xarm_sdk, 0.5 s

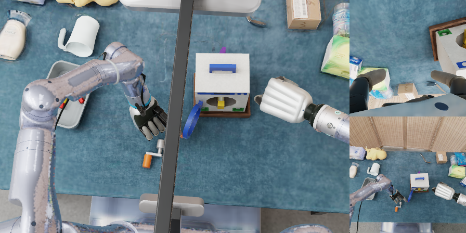R 386 -238 204, 36 -17 -92, 23 97 -9, 67, tips 1 88 127, -10 147 141, -17 88 82, -34 80 76, -54 84 76. L 309 13 93, -44 -87 -24, 15 19 -97, 30, tips -9 98 123, 7 124 147, 12 80 78, 30 77 73, 48 81 67. Camera 2 -10 1221, 30 3 -95, 9 -100 0
right.set_servo_cartesian([385.8, -238.4, 204.4, -174.5, 23.0, 168.7])
right.set_gripper_position(597)
right.move_thumb(0.6, 88.4, 127.2)
right.move_index(-9.8, 146.5, 141.2)
right.move_middle(-16.5, 87.8, 82.0)
right.move_ring(-33.8, 79.6, 75.5)
right.move_little(-53.7, 84.2, 75.6)
left.set_servo_cartesian([309.2, 12.5, 93.3, -103.9, 2.6, 152.4])
left.set_gripper_position(271)
left.move_thumb(-9.3, 98.2, 123.2)
left.move_index(7.3, 123.6, 146.6)
left.move_middle(12.3, 80.3, 77.7)
left.move_ring(30.5, 76.8, 72.7)
left.move_little(47.7, 81.3, 66.7)

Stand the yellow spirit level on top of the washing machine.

right.set_servo_cartesian([375.0, -192.7, 173.2, -171.6, 31.5, 179.1])
right.set_gripper_position(410)
right.move_thumb(1.1, 93.2, 122.5)
right.move_index(-9.9, 138.8, 141.0)
left.set_servo_cartesian([309.0, 12.4, 93.3, -103.9, 2.5, 152.4])
left.set_gripper_position(0)
left.move_thumb(-9.2, 97.9, 123.6)
left.move_index(7.3, 123.5, 146.6)
left.move_middle(12.3, 80.4, 77.6)
